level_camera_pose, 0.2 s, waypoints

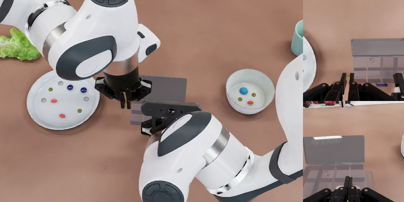R 29 825 448, 8 62 78, 100 0 -10, 1. L -78 794 474, 0 100 0, 99 0 -10, 10. Camera 854, -2 86 52, 100 2 0
R507706362508562578600500490001 L481699368500600500599500490010

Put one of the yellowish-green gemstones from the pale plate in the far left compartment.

R507706362508563578599500490000 L488702370500600500600500490000
